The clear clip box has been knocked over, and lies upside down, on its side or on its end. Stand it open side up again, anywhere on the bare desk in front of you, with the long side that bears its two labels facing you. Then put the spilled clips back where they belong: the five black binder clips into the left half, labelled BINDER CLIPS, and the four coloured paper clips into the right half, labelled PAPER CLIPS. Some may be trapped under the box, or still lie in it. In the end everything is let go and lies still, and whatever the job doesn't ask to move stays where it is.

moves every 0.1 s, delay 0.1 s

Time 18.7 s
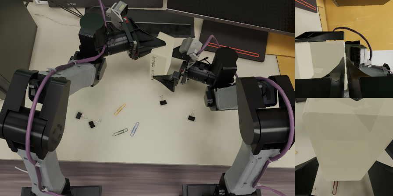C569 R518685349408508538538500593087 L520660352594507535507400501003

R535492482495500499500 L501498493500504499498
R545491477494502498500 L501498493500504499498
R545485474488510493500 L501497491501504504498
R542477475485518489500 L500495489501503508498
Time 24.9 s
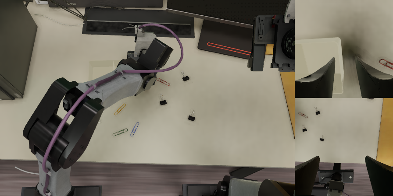C569 R575628321500585552600500501087 L502702347490580560599512502037

R500505500 L509449500505499495500
R500505500 L514432498505498493500
R500504500 L518419499505497491500
R500503499 L528434495496493487509
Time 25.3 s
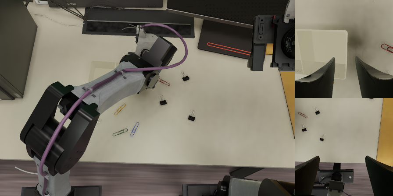C569 R575629322500586552600500501087 L502693341486584553599516500037

R500503499 L535456490487489485509
R500502499 L541479486479485483509
R500502499 L544499483474484483500
R500502499 L544506480472483483500
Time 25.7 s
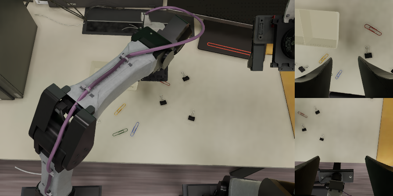C569 R575629322500586551600500501087 L511685332487596524599511510049

R500502500 L545503480473483482500
R500502500 L539512487481486484500
R500502500 L531525492487489486500
L519530495492493491500
